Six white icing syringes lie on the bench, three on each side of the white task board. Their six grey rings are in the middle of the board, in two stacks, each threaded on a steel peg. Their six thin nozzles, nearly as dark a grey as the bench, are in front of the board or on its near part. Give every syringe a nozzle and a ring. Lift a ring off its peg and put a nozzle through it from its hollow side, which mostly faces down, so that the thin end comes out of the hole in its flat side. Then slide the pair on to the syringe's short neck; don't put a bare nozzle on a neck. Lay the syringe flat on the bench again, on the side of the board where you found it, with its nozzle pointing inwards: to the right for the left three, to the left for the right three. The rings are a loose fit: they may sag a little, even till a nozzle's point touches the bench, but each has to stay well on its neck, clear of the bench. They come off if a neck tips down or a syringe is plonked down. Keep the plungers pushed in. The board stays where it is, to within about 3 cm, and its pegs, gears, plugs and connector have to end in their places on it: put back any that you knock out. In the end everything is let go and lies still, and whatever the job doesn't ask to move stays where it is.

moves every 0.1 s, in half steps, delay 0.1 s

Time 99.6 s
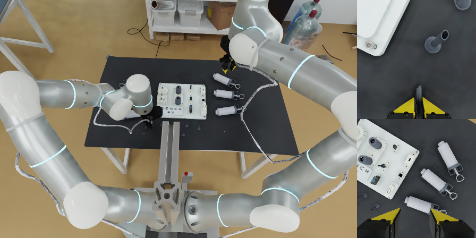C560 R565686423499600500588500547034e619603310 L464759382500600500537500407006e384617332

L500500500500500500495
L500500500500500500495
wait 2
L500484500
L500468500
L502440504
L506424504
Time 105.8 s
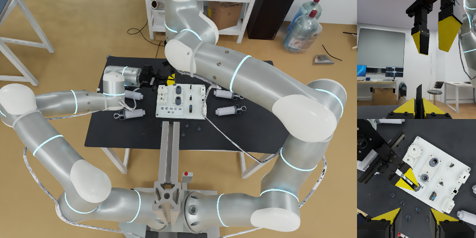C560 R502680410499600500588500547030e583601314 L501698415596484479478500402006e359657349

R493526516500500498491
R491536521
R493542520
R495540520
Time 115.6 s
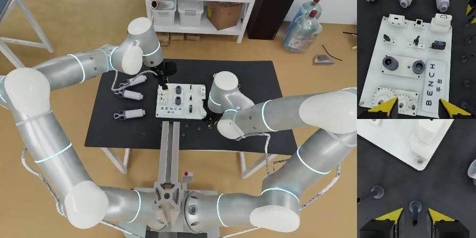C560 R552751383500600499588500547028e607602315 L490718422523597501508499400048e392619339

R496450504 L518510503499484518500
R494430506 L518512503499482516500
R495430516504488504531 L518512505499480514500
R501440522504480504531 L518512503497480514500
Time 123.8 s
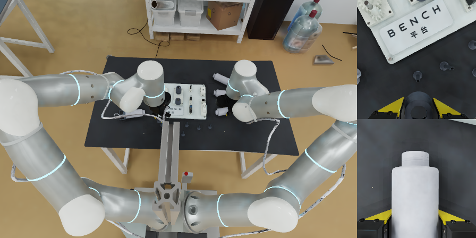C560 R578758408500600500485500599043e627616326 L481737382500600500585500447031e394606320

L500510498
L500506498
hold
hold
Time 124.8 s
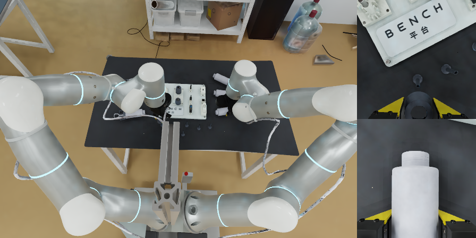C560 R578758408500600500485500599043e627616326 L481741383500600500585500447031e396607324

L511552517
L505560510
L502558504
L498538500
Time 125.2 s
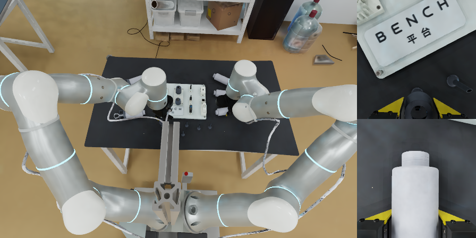C560 R578758408500600500485500599043e627616326 L483751386501600501584500446031e401610331

L498530500
L500528504
L498522502
L498514502
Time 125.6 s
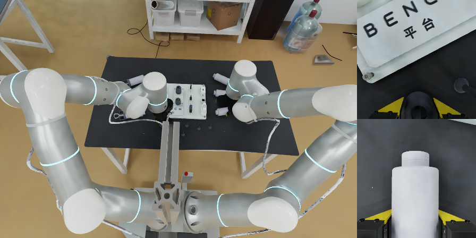C560 R578758408500600500485500599043e627616326 L483757385500600500584500446031e403613335

L500508506
L500506504
L500502504
L500500506500500500514
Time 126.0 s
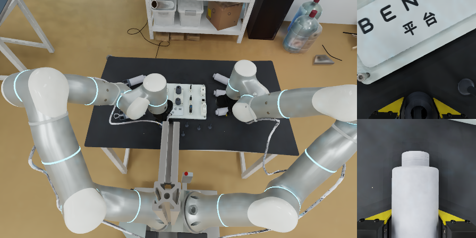C560 R578758408500600500485500599043e627616326 L483759385500600500584500446031e404614336

L500498506500500500510
L500498504500500500505
hold
hold
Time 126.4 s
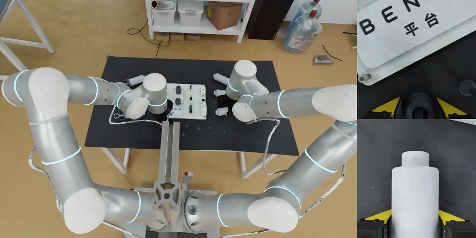C560 R578758408500600500485500599043e627616326 L483759386500600500584500447041e404614336

hold
L502490502
L500482502
L502474504
L504470504
L504480502
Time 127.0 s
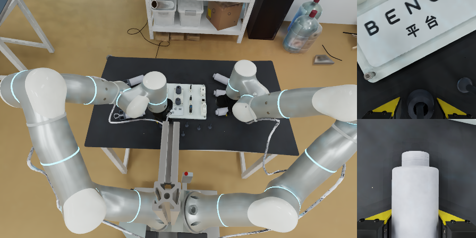C560 R578758408500600500485500599043e627616326 L483756386500600499585500447041e403613335

L504490502
hold
hold
hold
R500486500 L500498500502500500460
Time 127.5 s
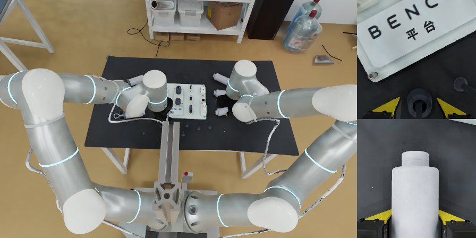C560 R578758408500600500485500599043e627616326 L483754386500600500584500447041e403612334

R500472500 L500498500500500500460
R492444504500500508490 L498500498500500500475
R486422509501500514490 L498500500500500500495
R489436515505500512490 L498502500500500500495
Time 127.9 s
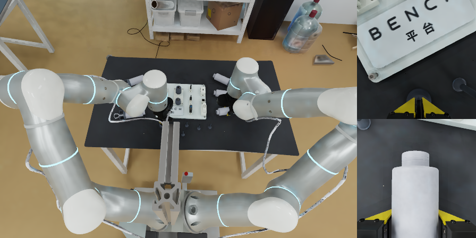C560 R579753406498600497485503599043e630615323 L483754386500600500584500446006e403612334

R483434515503500520490 L498502498500500502495
R478430505498500530490
R485438515499502526490
R485432517500502528490 L502484500
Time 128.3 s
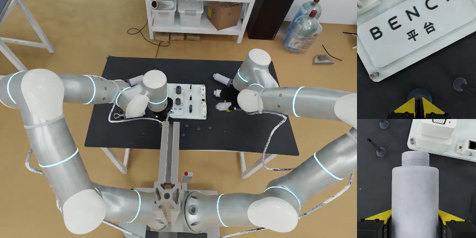C560 R575741407483598496484502599043e637614316 L483754386500600500585500447006e402612333

R478424509498502536490 L500468500
R473410517498504540490 L504428504
R471408522498504540490 L506398506
R465410524498502540490 L511374511
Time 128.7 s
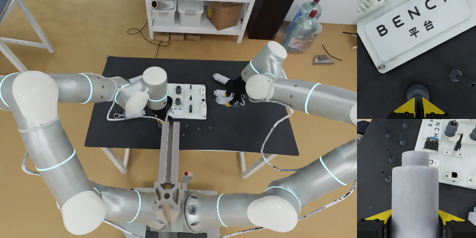C560 R570728407459591491484502599043e644616311 L482747384498600498584501446006e400609329

R465412524498502542490 L511364515506500496495
R465414524498504542490 L511362521506500496495
R469416524498504540490 L509364526506500496495
R473432519498504532490 L510382530506498496495
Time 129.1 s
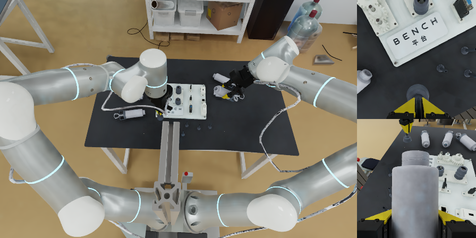C560 R561712408434574489484501599043e648618309 L482724385498600498584500446006e393604317

R477448519498504528490 L510400530504498496495
R475458513499500526490 L507414526
R485474511499500516490 L507438522
R476482509499502516490 L507436522
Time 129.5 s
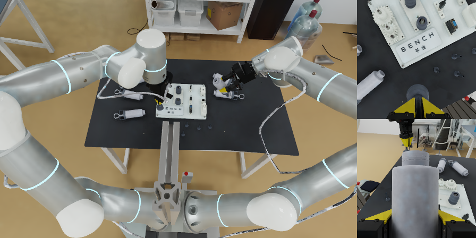C560 R555703411421560488485500599043e649620310 L483707389499600498585500447006e391603312

R462486508497502522490 L505430518
R458490506497500524490 L507416524
R472496507499500516490 L509436520
R468498508497502516490 L513438521
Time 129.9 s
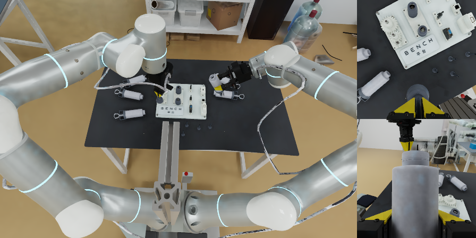C560 R548700411413547487485500599043e649622313 L483695392499600499585500447006e391602310

R452496507497502524490 L515432519
R448502507495500524490 L523422527
R448504507495500524490 L544432528
R446500509495500526490 L558446529
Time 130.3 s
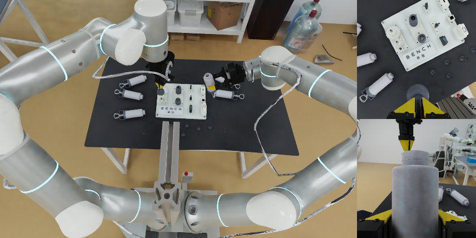C560 R539699412406532487486500599043e647625319 L485683395500600499585499447006e393602310

R448502507495500526490 L564454527
R452504509497500524490 L568460526
R456504506495500522490 L572462526
R456502506495500522490 L573466524
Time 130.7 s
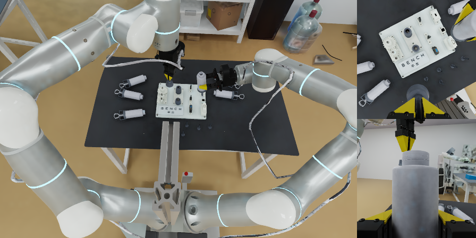C560 R528698413402514486486500599043e646629326 L496675400500600499585499447006e402602315

R470502506497502514490 L555476517
R480504505498502508490 L555474519
R484498505500500508490 L557472521
R486498503500500508490 L561472521
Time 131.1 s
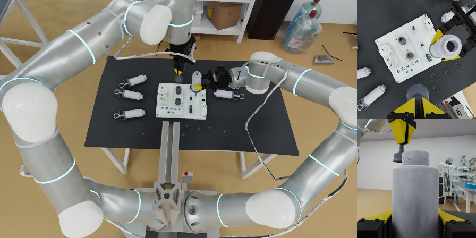C560 R523698414401504486486500599043e645633331 L507670404500600499585500447006e411603320

R490500503500500506490 L553478517
R494500502 L533484510
R498498502 L528488508
L527490509
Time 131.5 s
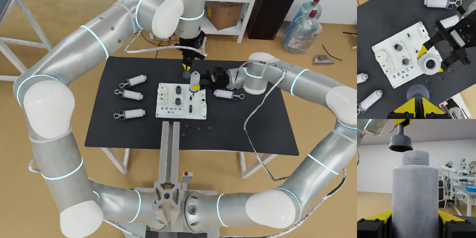C560 R521699414401501486486500599043e644635333 L514667407500600499585500447006e419604324

L528492508
L524494507
L518496505
L516496505
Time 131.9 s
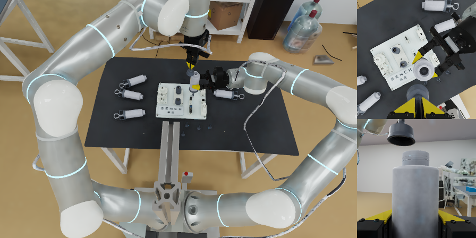C560 R521699414401501486486500599043e644635333 L519666408500600500585500447006e423605325

L514496503
L510496503
L508502502
L508506504
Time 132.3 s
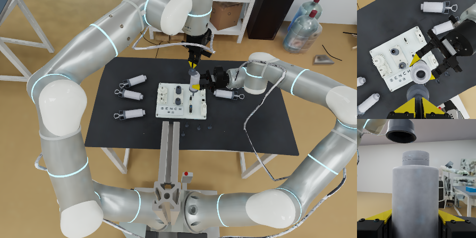C560 R521698414401500486486500599043e644635333 L521666409500600500585500447006e425606326

L506506502
L504504502
hold
hold
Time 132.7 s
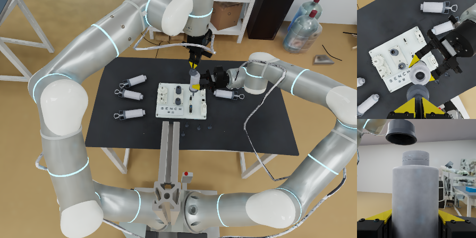C560 R521698414401500486486500599043e644635333 L521667409500600500585500447006e426606327

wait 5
L506506508
L515512515
L519522519
L519526521
L511524511
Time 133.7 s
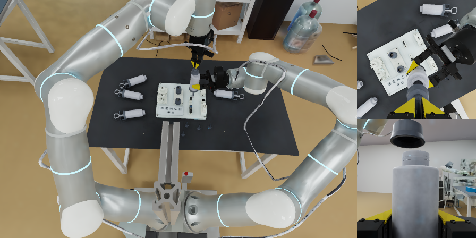C560 R521698414401500486486500599043e644635333 L524669412500600500585500447006e428608329

L504524504
L500520500
L498520498
L500514504
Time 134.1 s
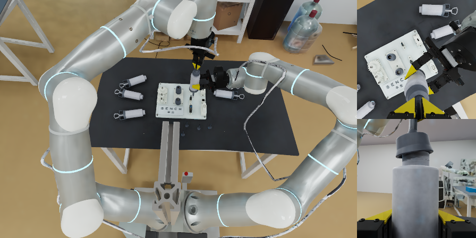C560 R521698414401500486486500599043e644635333 L526673413501600500585499447006e429609331

L502508506
L502506508
L502502508
L500502502
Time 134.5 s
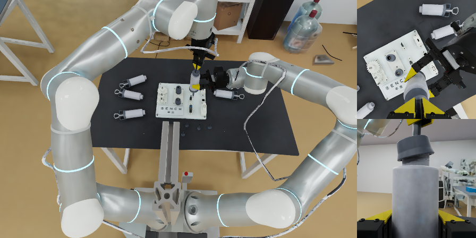C560 R521698414401500486486500599043e644635333 L526674414500600500585499447006e430610331

L498504498
L496504494
L494504492
L494502494500500502514
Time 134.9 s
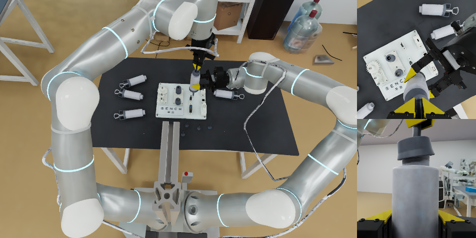C560 R521698414401500486486500599043e644635333 L526675414501600500585499447006e430610332

L496502496500500502514
L498502496500502502510
hold
hold
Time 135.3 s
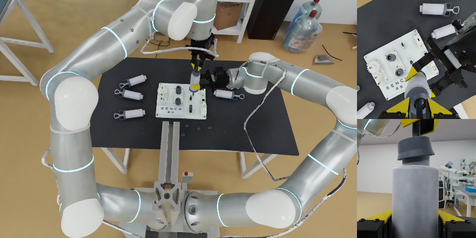C560 R521698414401500486486500599043e644635333 L526675414500600500585500447018e429610331

hold
hold
L498504500
L498508500
L500512500
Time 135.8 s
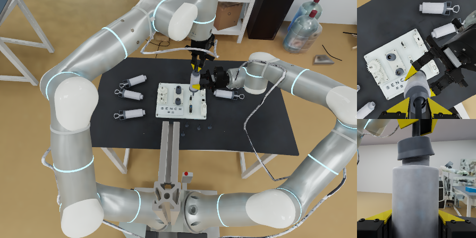C560 R521698414401500486486500599043e644635333 L526675414500600500584500446018e429610331

L498514502
L498510502
L496510502
L496512504
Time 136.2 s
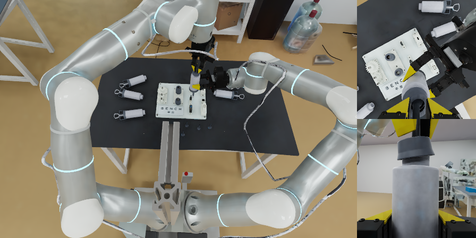C560 R521698414401500486486500599043e644635333 L526677413500600500584500446018e429610331

L496512504
L496514504
L496512504
L496510502
